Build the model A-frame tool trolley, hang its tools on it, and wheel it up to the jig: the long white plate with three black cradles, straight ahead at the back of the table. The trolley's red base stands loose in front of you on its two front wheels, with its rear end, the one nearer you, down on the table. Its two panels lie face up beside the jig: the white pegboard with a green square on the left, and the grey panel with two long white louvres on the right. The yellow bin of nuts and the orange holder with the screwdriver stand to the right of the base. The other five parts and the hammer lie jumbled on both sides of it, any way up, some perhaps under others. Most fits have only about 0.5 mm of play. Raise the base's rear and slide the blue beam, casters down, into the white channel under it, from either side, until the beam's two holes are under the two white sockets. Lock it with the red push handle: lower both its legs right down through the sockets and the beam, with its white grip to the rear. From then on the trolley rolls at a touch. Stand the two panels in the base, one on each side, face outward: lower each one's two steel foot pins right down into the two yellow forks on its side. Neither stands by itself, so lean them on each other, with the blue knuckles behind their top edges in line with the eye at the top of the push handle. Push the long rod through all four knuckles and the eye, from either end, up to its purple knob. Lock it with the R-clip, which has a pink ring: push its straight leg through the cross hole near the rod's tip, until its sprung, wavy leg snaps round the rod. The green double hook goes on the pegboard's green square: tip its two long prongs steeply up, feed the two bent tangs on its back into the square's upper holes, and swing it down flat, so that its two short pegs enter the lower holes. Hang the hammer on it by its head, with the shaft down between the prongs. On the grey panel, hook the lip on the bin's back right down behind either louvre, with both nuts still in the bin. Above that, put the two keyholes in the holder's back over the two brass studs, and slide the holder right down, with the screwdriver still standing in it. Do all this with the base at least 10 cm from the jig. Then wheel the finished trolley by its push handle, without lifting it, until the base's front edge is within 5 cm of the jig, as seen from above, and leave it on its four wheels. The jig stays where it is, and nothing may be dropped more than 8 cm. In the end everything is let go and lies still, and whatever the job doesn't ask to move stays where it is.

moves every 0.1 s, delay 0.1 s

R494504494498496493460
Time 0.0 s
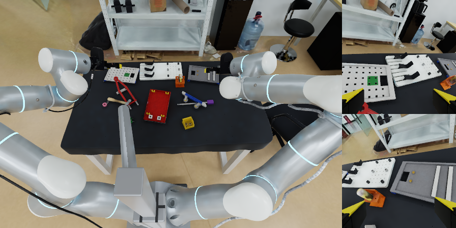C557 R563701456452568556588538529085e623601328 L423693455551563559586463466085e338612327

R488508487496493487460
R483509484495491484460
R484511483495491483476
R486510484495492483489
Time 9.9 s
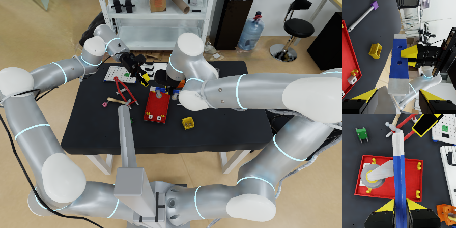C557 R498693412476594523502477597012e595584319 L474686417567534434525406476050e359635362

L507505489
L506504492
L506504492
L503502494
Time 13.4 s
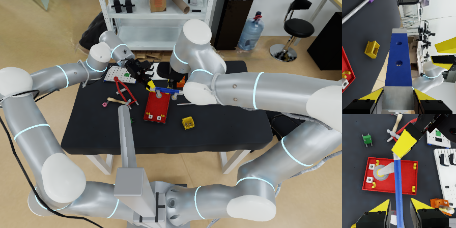C557 R502679409476594523503477597024e605584311 L480690410567534434524406476036e359635361

hold
hold
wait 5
R499507498500507501494 L486506500507502498490
R498513495499514502494 L471512499513504497490
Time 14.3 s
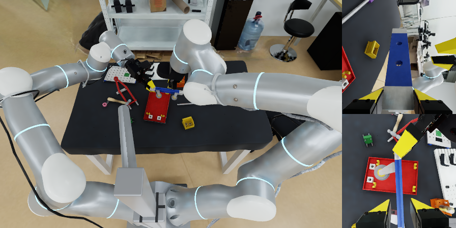C557 R502679408476594524505477597023e605583311 L479690410566535434523406474036e358634360

R499515493498510500500 L473508501510502498490
R499516494498510500500 L472508502510502498490
R498516495499515502500 L469511500514504497490
R499514494499511501500 L475508500510502498490
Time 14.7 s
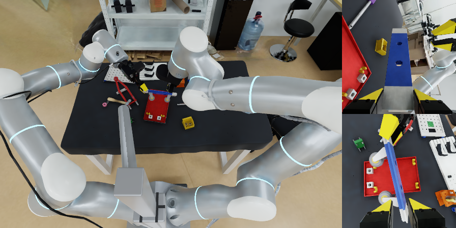C557 R501683406478594527525479595019e601582311 L469695410564543437516412456036e353632356

R500516493498510500500 L473508501510502497490
R498516495499515501500 L468511500514504496490
R499514495499510500500 L474508500510502498490
R500516493499510500500 L472508501510502498490
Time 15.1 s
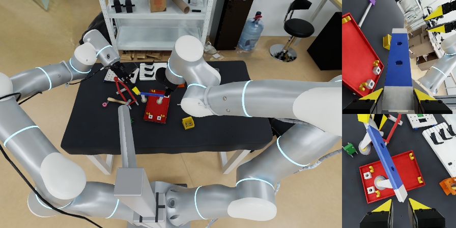C557 R500689404481594529542482589019e596580310 L458699410564550442509420441036e348629351

R499516495498516502500 L469511499514504497490
R500514494499510500500 L475508499510502498490
R499514495499510500500 L472508499510502498490
R498516494498515501500 L469511499514504496490
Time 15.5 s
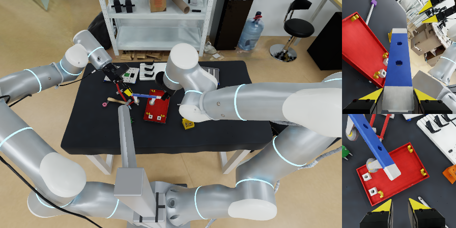C557 R499694402484594530558484580019e590579309 L448703410563557447503431428036e342626344

R499514495499511500500 L474509499510502498490
R499514495499510500500 L472510499510501498490
R499516495499515501500 L469511499514504496490
R499513495499511500500 L473509498509502498490
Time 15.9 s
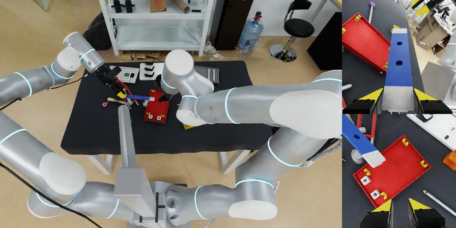C557 R498699400488594531573488567019e582577307 L438707411564563455494446416036e338624337

R499514494499510500500 L472510498510501498490
R498515495498515502500 L469512499514504497490
R500514495499511500500 L473510497509502499490
R499513495499511500500 L472510498510501498490
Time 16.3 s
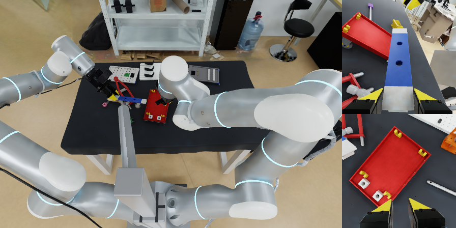C557 R498704398491595531585491552019e573577306 L427711411564567463488461409036e333621330

R498515494499515501500 L469512498514504496490
R498513496499510501500 L473510496509502498490
R498514495499511501500 L486505497
R498517494498517502500 L497501498
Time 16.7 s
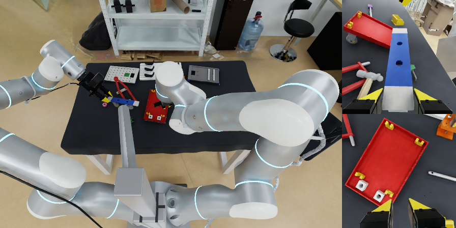C557 R497709396495595530593494536019e564577304 L417714411566569471483476405036e331619323

R497520492498517501500
R495519493499517501500
R495517494499516501500
R495514495499513501500
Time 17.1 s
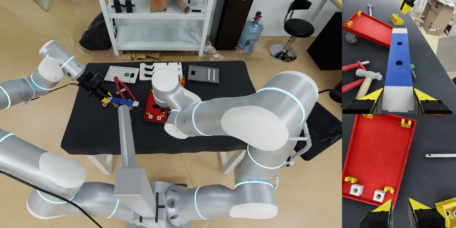C557 R497716393500596528600497509019e554578303 L417714411566569471483476404036e331618323

R495511496499510501500
R496506498500505501500
R496505498500505501500
R497505498500506501500
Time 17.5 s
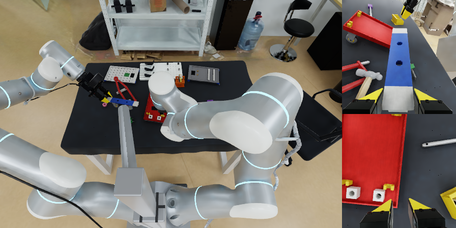C557 R496720391502596526600499496019e548580302 L417714411566569471483476404036e331618323

R497506498500505500500
R497505498500505500500
R497504499500505501500
R497504499499505501500
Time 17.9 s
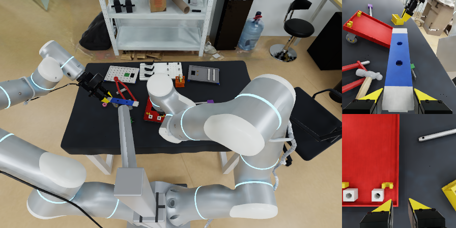C557 R496723390504597526599500487019e545581302 L417714411566569471483476404036e331618323

R497504499499504501500
R497502500e492502497
R498501500e492502496
R497500501
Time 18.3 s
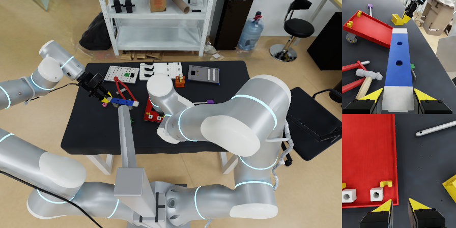C557 R496724389504597524598500483019e543581302 L417714411566569471483476404036e331618323

R497499502
R498499501
R498499501
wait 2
R500513503
R501526506501500499500
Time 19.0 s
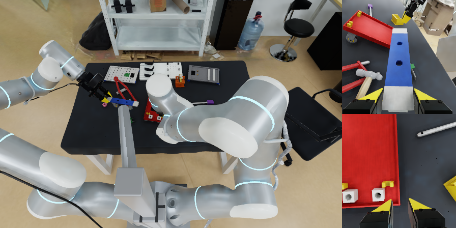C557 R494724390503597525599501483019e541582302 L417714411566569471483476404036e331618323

R506528504
R506522502
R503515502
R502514502
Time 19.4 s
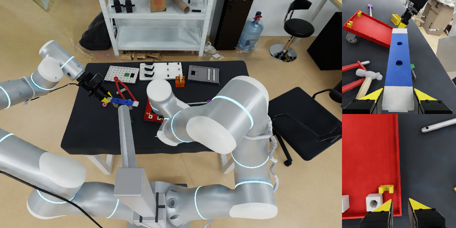C557 R495733392504597526599500483019e534586305 L417714411566569471483476404036e331618323

R501513502
R501512502
R501508501
R501504501
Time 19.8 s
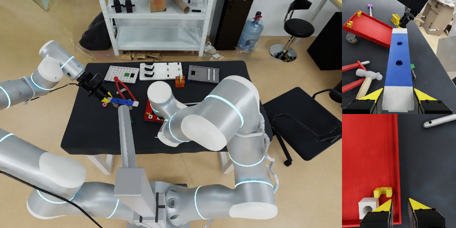C557 R496737393505597526599500483019e531588308 L417714411566569471483476404036e331618323

R500501500500500500482
R500500500500500500482
R500500500500500500495
hold
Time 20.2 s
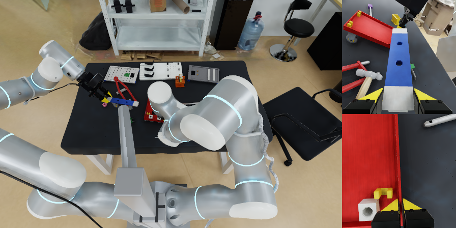C557 R496737393505597526599500483003e531589308 L417714411566569471483476404036e331618323

hold
hold
R499490500492500501499
R498480500484500502499
R494471506482502506498
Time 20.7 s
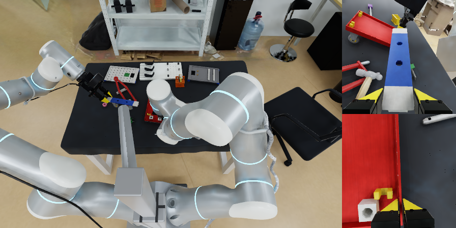C557 R497736391507598518599496484003e537587312 L417714411566569471483476404036e331618323

R491467510482502508498
R492468512482501507498
R492468514483502507498e539509529
R492469516483502507498
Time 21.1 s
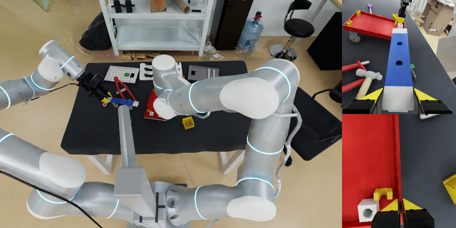C557 R498726392502599490599497484003e561587326 L417714411566569471483476404036e331618323

R494470518483501506498
R494480517491502504498
R493490513499502503498
R495497501
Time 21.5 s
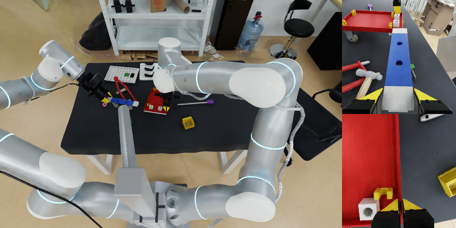C557 R497718397496596472598499482003e569591334 L417714411566569471483476404036e331618323

R497499499
hold
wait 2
L503510501501500499490
L505517501
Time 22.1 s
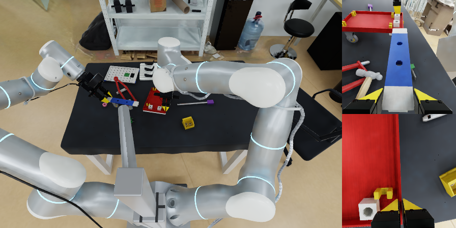C557 R496718397495596472598500482003e569591334 L417715411566570472483477404036e331619323

L505517497499500498490
L505516497
L504515498500500499490
L505514498
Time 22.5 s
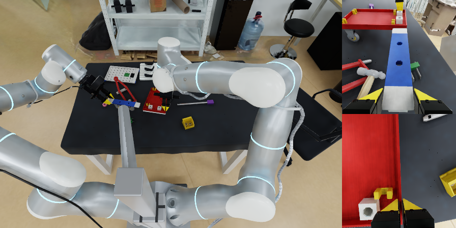C557 R496718397495596472598500483003e569591334 L418720412567569472483478404036e330621325

L504512497
L503509498500500499490
L503506498
L504504497
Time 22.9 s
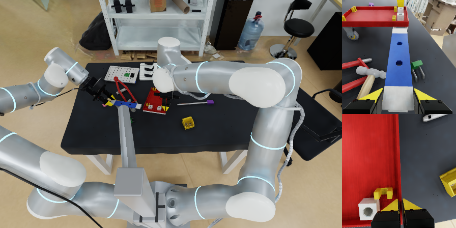C557 R496718397495596472598500483003e569591334 L420723412568568473483479404036e330623326

L506503497
L507503497
L507503497
L505503498
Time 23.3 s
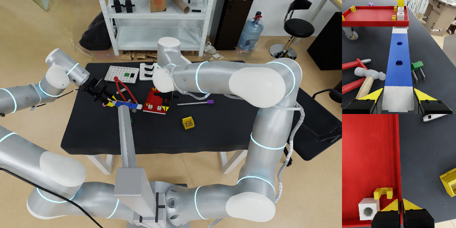C557 R496718397495596472598500483003e569591334 L421724411568568473483479404036e329623326

L503502499
L501502499
hold
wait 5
L502500500
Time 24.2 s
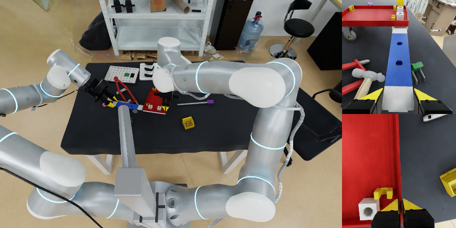C557 R496718397495596472598500483003e569591334 L422724411568568473483479404036e330624326

L505500499
L506500498
L506500497
L506499498
L507499499
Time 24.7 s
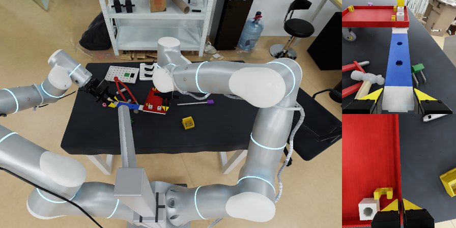C557 R496718397495596472598500483003e569591334 L424724410568568473483479404036e330624327

L506499499
L506500499
L506499499
L507499499
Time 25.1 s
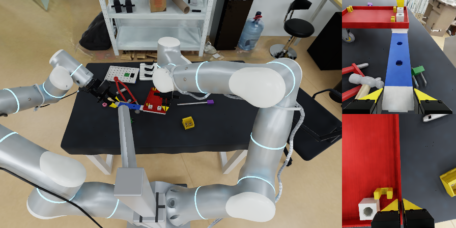C557 R496718397495596472598500483003e569591334 L426724410568568473483478404036e330624327

L505499499
L503499499
hold
hold
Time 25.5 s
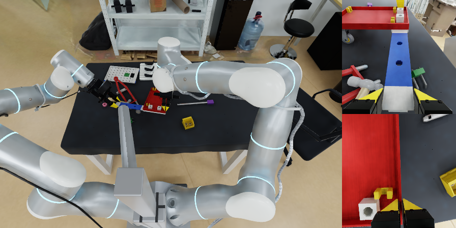C557 R496718397495596472598500483003e569591334 L427724410568568473483479404036e330624328

hold
L510499499
L518499498
L524498495500503499490
L525498494500505499490
L525499495500503500490
